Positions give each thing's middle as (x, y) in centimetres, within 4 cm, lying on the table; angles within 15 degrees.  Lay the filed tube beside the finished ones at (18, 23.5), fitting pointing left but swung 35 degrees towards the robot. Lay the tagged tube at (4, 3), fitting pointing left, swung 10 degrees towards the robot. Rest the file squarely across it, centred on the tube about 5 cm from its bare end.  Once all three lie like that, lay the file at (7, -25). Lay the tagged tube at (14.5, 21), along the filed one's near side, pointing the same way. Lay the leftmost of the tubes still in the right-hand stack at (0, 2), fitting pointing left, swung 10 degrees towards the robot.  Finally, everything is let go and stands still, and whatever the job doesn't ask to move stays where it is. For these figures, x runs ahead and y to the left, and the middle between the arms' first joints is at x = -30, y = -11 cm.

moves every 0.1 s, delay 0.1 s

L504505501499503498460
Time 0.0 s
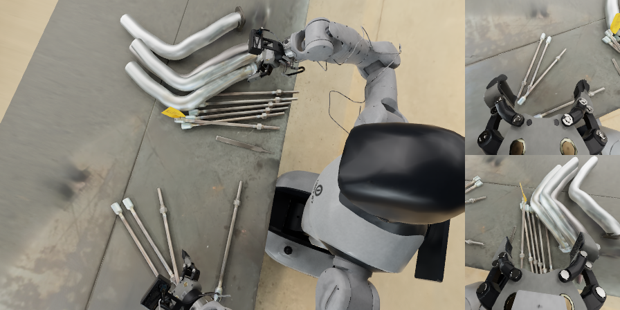C576 R511706383419559505505498600121e628707388 L455703218434561544555500583120e541708144

L508509502497506496460
L515518503494512492460e506479490
L521525505491517490460e507468487
L523532502487519489469
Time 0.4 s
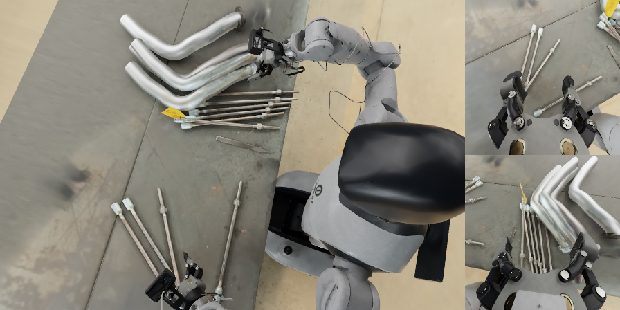C576 R511706383419559505505498600121e628707388 L460708220446568549567500574068e542704143

L526534504486521488485
L526533504485521490500e494469499
L525532504485521492500e485495507
L526532504484521493500
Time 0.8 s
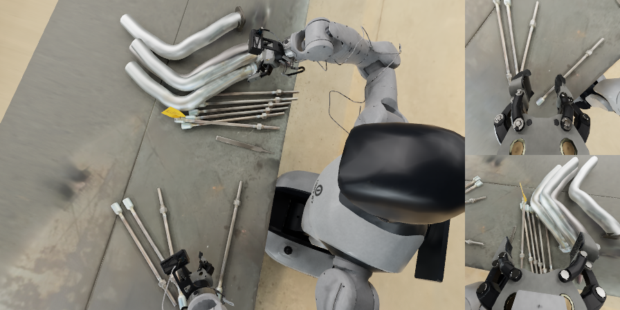C576 R511706383419559505505498600121e628707388 L473724221477587543589501546046e540693142

L526530509485522493500
L527529510485523495500e484478508
L527531505482523497500
L529533505481524498500
